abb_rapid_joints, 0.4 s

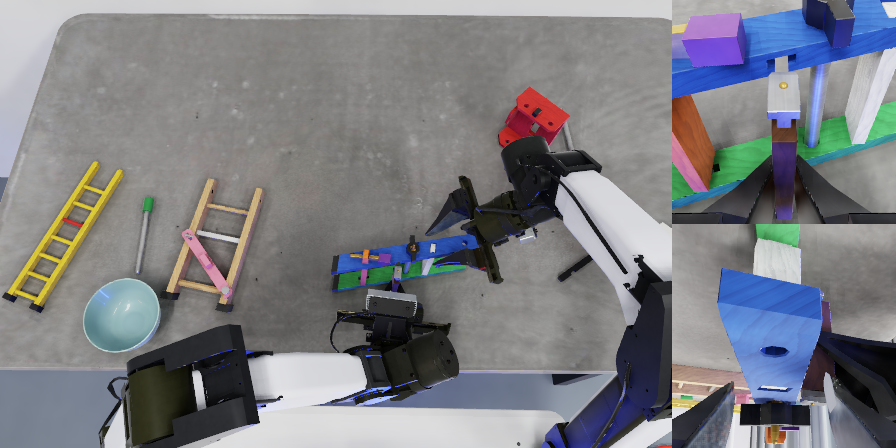R joints 9 103 74 -60 -45 89, 305 -132 112, -13 69 -71, -98 -18 1, 46. L joints -74 117 63 0 -54 -47, 257 -73 52, 85 -11 -51, -12 -99 0, 9. Camera 13 15 839, 41 1 -91, 2 -100 0
T_ROB_R: MoveAbsJ [9.3,103.1,73.9,-59.6,-45.2,88.6], vmax, fine, tool0;
T_ROB_R: g_MoveTo 46.0;
T_ROB_L: MoveAbsJ [-74.2,116.8,63.4,0.1,-53.6,-47.2], vmax, fine, tool0;
T_ROB_L: g_MoveTo 8.8;

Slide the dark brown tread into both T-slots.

T_ROB_R: MoveAbsJ [11.1,103.5,72.1,-55.1,-45.1,91.1], vmax, fine, tool0;
T_ROB_R: g_MoveTo 46.4;
T_ROB_L: MoveAbsJ [-74.3,116.5,63.0,1.3,-53.7,-47.0], vmax, fine, tool0;
T_ROB_L: g_MoveTo 0.0;
